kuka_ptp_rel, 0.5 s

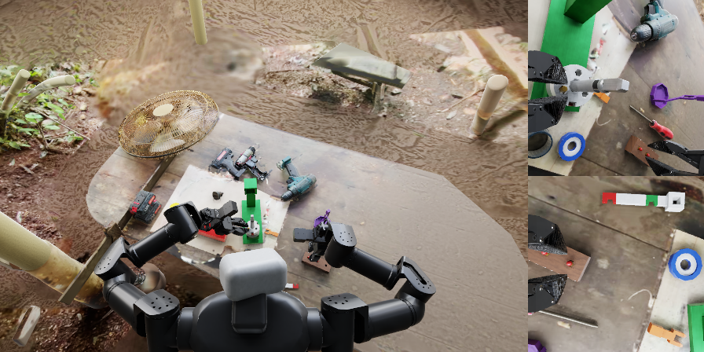R joints -41 -68 55 -136 5 60 74, 338 -242 56, 0 17 -99, 100 0 0, 25. L joints -52 51 -56 -119 46 54 -29, 438 32 100, 17 -68 -72, -97 -24 0, 13. Camera -123 -17 1357, 55 -2 -83, 0 -100 2

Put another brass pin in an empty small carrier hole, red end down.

R: GRIP(24.9)
L: PTP_REL {A1 -0.73, A2 5.74, A3 5.82, A4 -3.13, A5 6.58, A6 -1.51, A7 -3.06}
L: GRIP(18.4)
